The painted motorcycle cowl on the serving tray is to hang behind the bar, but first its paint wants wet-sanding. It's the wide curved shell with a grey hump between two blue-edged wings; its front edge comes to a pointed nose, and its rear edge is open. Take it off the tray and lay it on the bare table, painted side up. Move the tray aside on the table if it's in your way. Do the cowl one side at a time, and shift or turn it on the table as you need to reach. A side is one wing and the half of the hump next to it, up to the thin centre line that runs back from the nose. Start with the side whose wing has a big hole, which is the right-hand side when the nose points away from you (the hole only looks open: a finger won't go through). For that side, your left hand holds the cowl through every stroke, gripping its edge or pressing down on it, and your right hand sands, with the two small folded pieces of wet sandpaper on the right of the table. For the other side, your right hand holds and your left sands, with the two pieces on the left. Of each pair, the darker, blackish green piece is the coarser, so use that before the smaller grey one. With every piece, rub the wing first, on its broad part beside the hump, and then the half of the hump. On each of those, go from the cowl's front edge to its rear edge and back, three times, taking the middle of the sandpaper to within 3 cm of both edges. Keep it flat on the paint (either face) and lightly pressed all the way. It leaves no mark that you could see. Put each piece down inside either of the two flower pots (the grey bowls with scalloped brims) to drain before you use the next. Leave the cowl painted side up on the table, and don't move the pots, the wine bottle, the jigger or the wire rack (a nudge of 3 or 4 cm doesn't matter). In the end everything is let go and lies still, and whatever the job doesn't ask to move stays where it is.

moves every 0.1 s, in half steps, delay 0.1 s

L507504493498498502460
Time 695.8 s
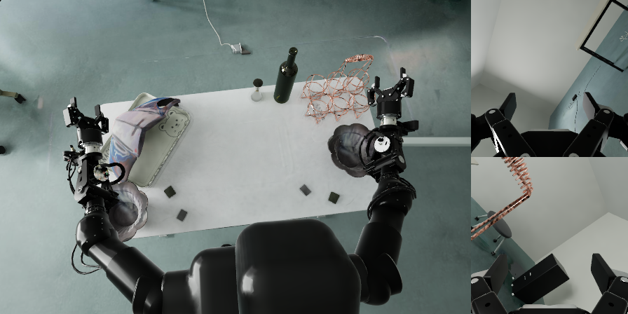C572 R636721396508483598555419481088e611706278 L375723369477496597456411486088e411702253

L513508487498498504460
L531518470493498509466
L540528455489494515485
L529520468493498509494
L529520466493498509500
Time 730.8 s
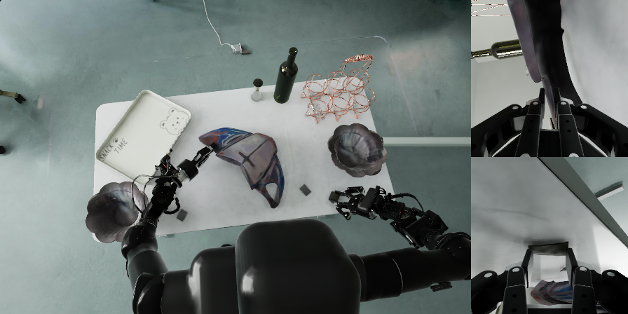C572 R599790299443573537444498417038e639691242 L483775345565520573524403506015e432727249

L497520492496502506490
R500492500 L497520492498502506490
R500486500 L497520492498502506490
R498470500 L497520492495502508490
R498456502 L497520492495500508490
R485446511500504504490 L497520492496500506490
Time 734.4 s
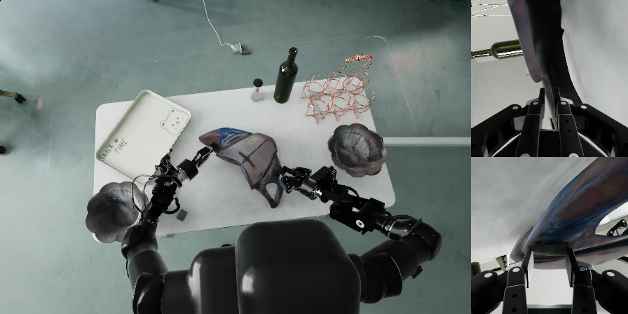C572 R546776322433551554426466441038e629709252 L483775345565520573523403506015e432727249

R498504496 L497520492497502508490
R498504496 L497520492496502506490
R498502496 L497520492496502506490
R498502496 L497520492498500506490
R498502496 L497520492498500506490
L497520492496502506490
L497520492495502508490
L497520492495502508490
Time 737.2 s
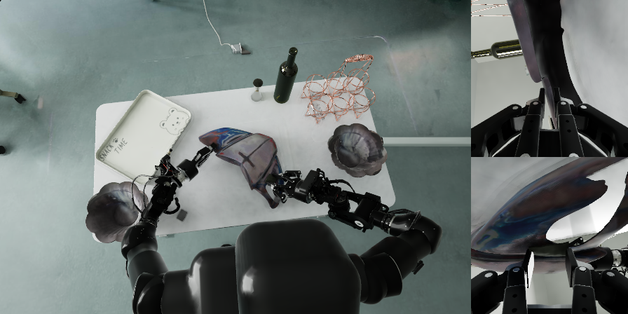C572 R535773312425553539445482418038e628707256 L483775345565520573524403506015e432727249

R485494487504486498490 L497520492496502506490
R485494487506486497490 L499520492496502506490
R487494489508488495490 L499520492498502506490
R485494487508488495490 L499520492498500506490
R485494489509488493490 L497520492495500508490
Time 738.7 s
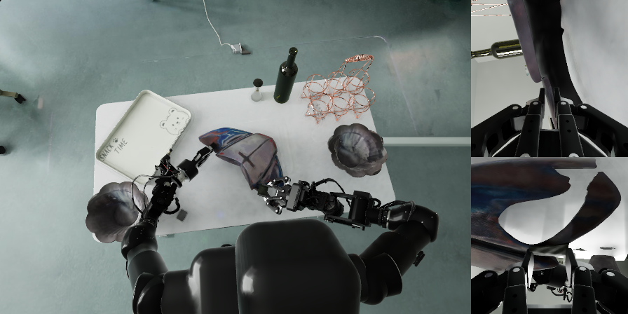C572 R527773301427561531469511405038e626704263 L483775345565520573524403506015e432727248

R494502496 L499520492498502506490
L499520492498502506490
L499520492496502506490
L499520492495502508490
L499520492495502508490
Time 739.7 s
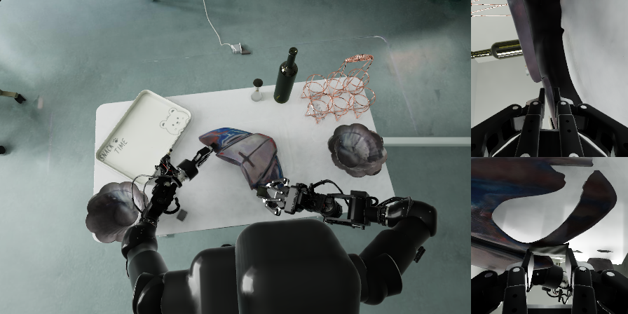C572 R526773300427561530471513405038e625702266 L483775345565520573524403506015e432727249

L499520492496502506490
L499520492496502506490
L499520492496502506490
L499520492496502506490
R505500508502506502490 L499520492497500508490
R509500515506512502490 L499520492497500508490
R512500521502514504490 L499520492496502506490
R516500527496514506490e499490508 L499520492496502506490
R519500532494516505490e499486512 L499520492496502506490
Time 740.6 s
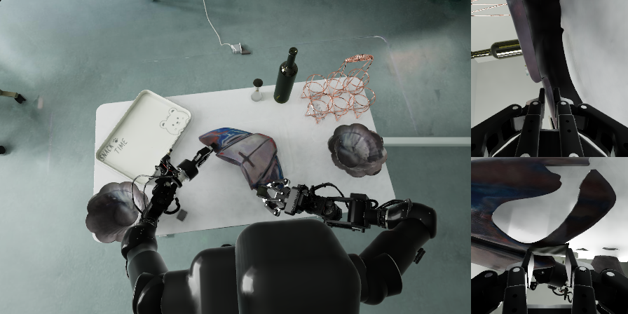C572 R526773300427559534465510407038e626703265 L483775345565521573524403506015e432727248

R523500536496516506490 L499520492496502506490
R525500538495516508490 L499520492496502506490
R527502540493516507490 L497520492496502506490
R527504536494516505490 L497520492496502506490
R526504530494516505490 L499520492496502506490
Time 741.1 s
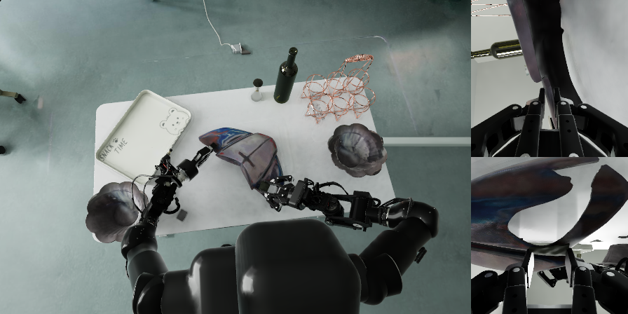C572 R529772305426556537455500411038e626702265 L483775345565521573524403506015e432727249

R526504530494516505490 L499520492498502506490
R526506530494516505490 L497520492498502506490
R528506530496516504490 L497520492496502506490
R528506530498516502490 L499520492496502506490
R528506528498516500490 L499520492496502506490
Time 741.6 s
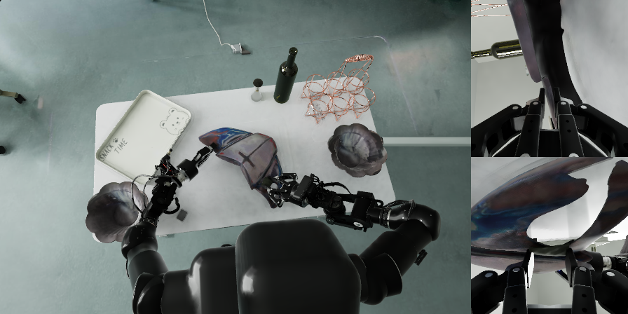C572 R532773309426554541446491416038e627703263 L483775345565520573524403506015e432727249

R528506528498518498490 L497520492496502506490
R528508528500518498490 L497520492496502506490
R526508524500516500490 L499520492496500506490
R528508524498516502490 L499520492496500506490
R530510527496516502490 L497520492498502506490
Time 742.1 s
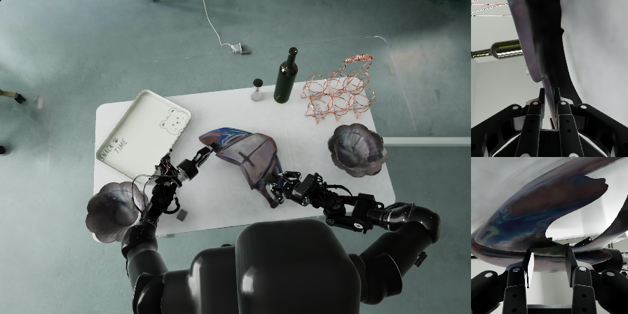C572 R536773313430553548437488423038e627704262 L483775345565521573524403506015e432727249

R530510527496516502490 L497520492498502506490
R530510525496516500490 L499520492495502508490
R530510525496518502490 L499520492495502508490
R532510525496518504490 L497520492496502506490
R530510523494514503490 L499520492498502506490
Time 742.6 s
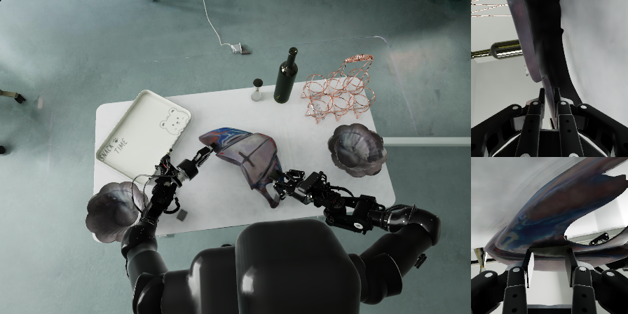C572 R540774317434553554429481432038e628705260 L483775345565521573524403506015e432726249

R526510520494512503490 L499520492498500506490
R527510518496512502490 L497520492498500506490
R525508516491510507490 L497520492496502506490
R525508516487508511490 L499520492496502506490
R527508516489506511490 L499520492496502506490
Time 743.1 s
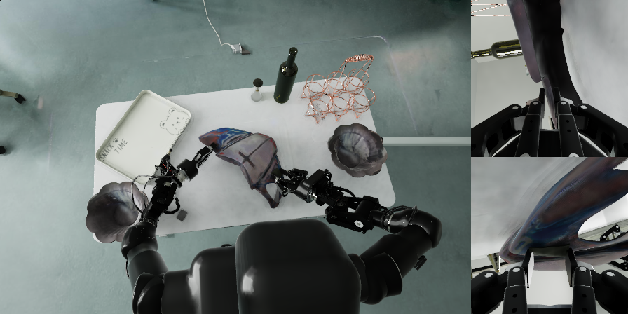C572 R543775319434552554427471439038e628705259 L483775345565520573524403506015e432727249

R521508514496506506490 L497520492496502506490
R517510509 L497520492496502506490
R509506507 L499520492496502506490
R509504507 L499520492496502506490
R509504507 L497520492496502506490
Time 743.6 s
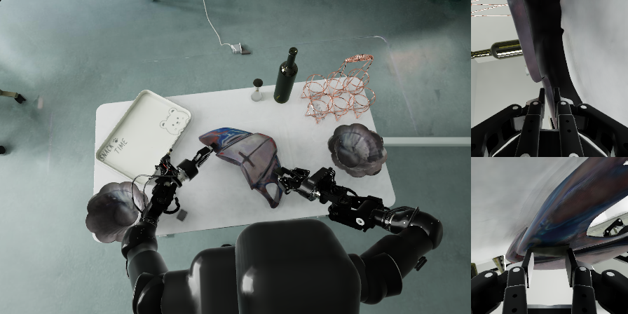C572 R545776320432550554427465441038e628705259 L483775345565521573524403506015e432727249

R509504507 L497520492498502506490
R509504507 L499520492498500506490
R509504507 L499520492495500508490
R509504507 L499520492495502508490
R509504507 L497520492496502506490
R509504507 L499520492498502506490
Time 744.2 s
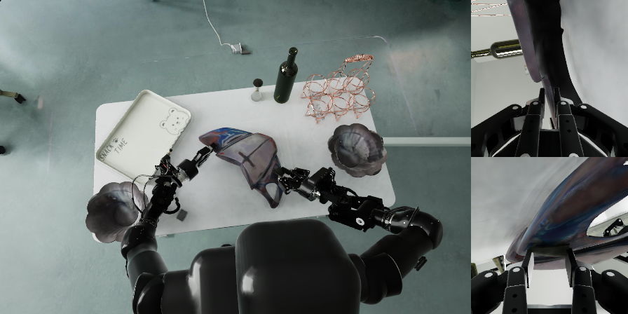C572 R545776320432550554427465441038e628705259 L483775345565521573524403507015e432727248

R509504507 L499520492498502506490
R509504507 L499520492498502506490
R509504507 L497520492496502506490
R509504507 L497520492496502506490
R509504507 L499520492496502506490
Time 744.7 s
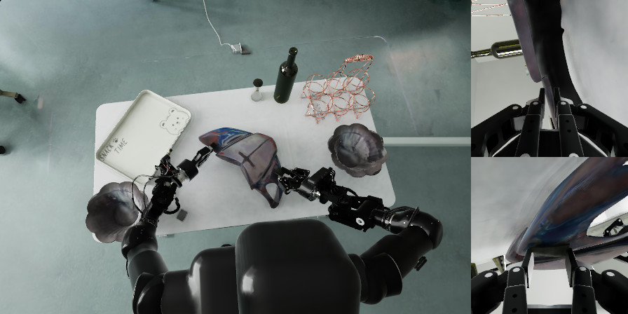C572 R545776320432550554427465441038e628705259 L483775345565520573523403506015e433727249

R508504505 L499520492496502506490
R508504505 L497520492496502506490
R508504505 L499520492496502506490
R508506505 L499520492497502508490
R506506504 L499520492497502508490
R506504504 L499520492496502506490
R508504505 L499520492496502506490
R508504505 L499520492496502506490
R506504504 L499520492496502506490
R506504504 L499520492498502506490
R508504505 L497520492498502506490
R508504505 L497520492495502508490
R506504504 L499520492495500508490
R506504504 L499520492496500506490
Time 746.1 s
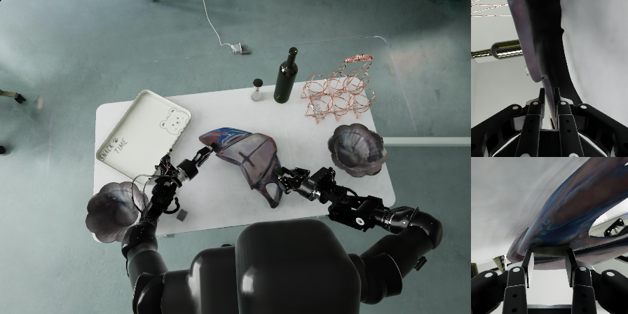C572 R545776321433550554427465441038e628705259 L483775345565521573524403506015e433727249

R508504505 L499520492498502506490
R508504505 L497520492498502506490
R506504504 L497520492496502506490
R506504504 L499520492496502506490
R502500500500496500490 L499520492496502506490
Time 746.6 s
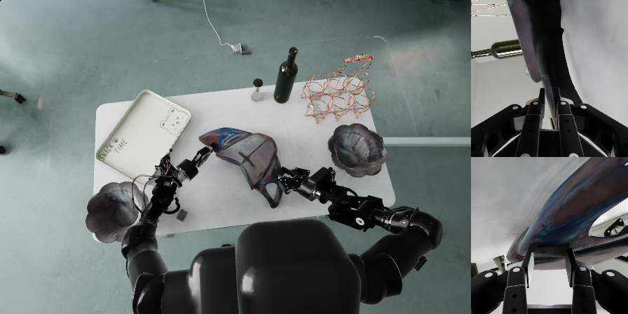C572 R545776321433550554427465441038e628705259 L483775345565520573524403506015e432727249

R496498496502490502490 L499520492496502506490
R491494491504488496490 L499520492496502506490
R485492489509488491490 L499520492496502506490
R479490484509488491490 L497520492496502506490
R479490484508486495490 L497520492496502506490
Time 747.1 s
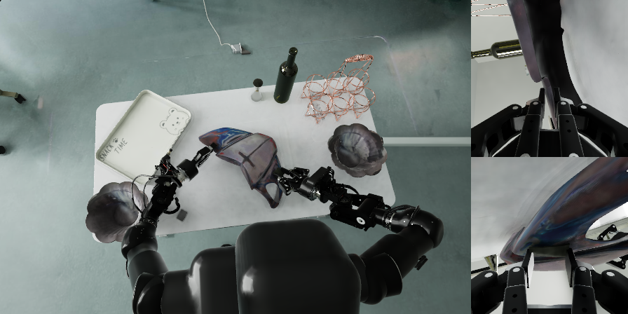C572 R544776319431551551430471435038e628704260 L483775345565520573524403506015e432727249

R479492484506486495490 L499520492496502506490
R479494484506486495490 L499520492496502506490
R479492484506486497490 L499520492496502506490
R479492484504486496490 L499520492498502506490
R477492482504486498490 L499520492498500506490
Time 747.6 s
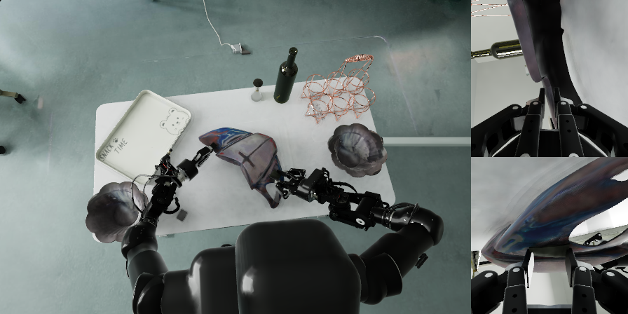C572 R540775316429552547436479426038e628703261 L483775345565520573524403506015e432727249

R478492480504486498490 L499520492496500506490
R479492482502486500490 L499520492496502506490
R478492480500486500490 L497520492496502506490
R481494484502486500490 L497520492496502506490
R479494482504484500490 L499520492497502508490
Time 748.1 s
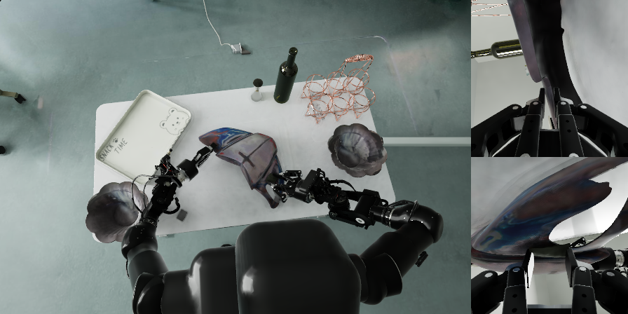C572 R536774312425553540444482419038e628702263 L483775345565520573523403506015e432727249

R481494482504486498490 L499520492497502508490
R480494480504486496490 L499520492496502506490
R480494478506484497490 L499520492496502506490
R482494480508484495490 L499520492496502506490
R482494480509486493490 L499520492496502506490
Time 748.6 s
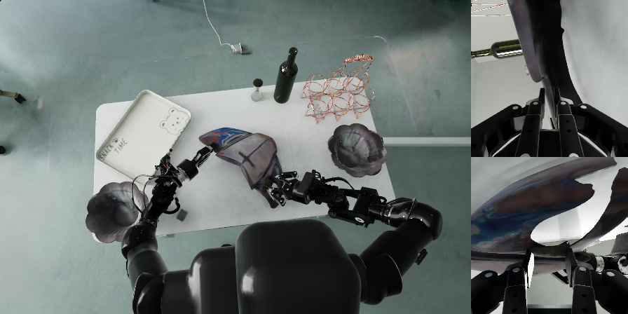C572 R532773308423554533454488412038e627701264 L483775345565520573523403506015e433727249

R482494480511486493490 L499520492496502506490
R482494480511486493490 L499520492498502506490
R483496483509488491490 L499520492498502506490
R484496481507488493490 L499520492495502508490
R485496483506488497490 L499520492495502508490
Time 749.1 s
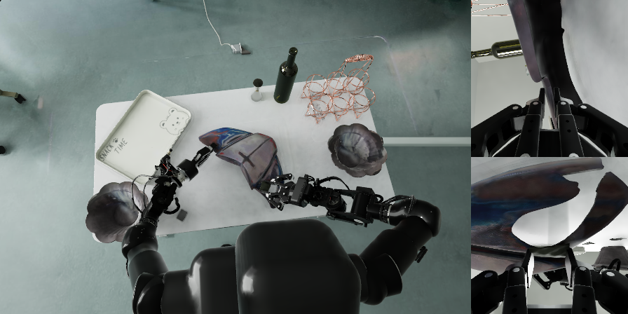C572 R529773304424558529463499407038e626700266 L483775345565520573523403506015e433727249

R489496489506492499490 L499520492496502506490
R489498489508494495490 L499520492498500506490
R489500487513494489490 L497520492498500506490
R489502485515494489490e488492521 L499520492496502506490
R491502487506494495490e488490521 L499520492496502506490
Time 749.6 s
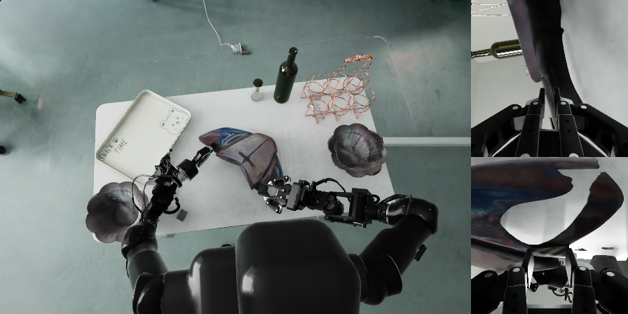C572 R527773301427561531469511406038e625700267 L483775345565521573524403506015e432727249

R493502491 L497520492496502506490
R496502496 L497520492496502506490
L499520492496502506490
L499520492498502506490
L499520492498502506490
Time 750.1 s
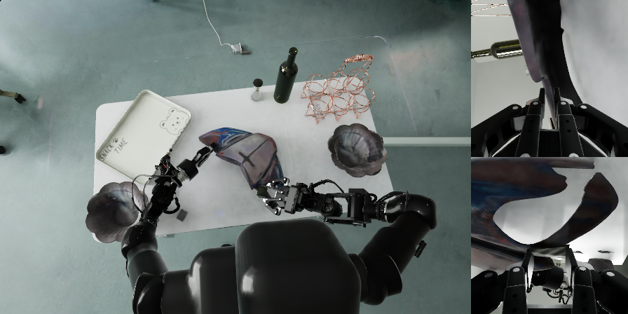C572 R526773300427561530471513405038e624699270 L483775345565521573524403506015e432727249

L499520492496502506490
L499520492496502506490
L499520492496502506490
L499520492495502508490
L497520492495502508490
L499520492498500506490
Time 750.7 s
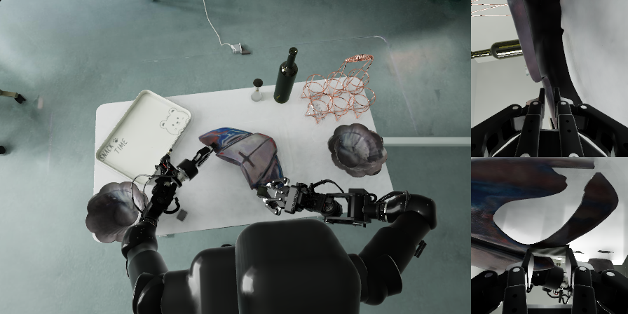C572 R526773300427561530471513405038e624699270 L483775345565521573524403506015e432727249

L499520492498500506490
L499520492496502506490
L499520492496502506490
L499520492496502506490
L497520492496502506490
L497520492496502506490
L499520492496502506490
L499520492496502506490
L499520492496502506490
L497520492498502506490
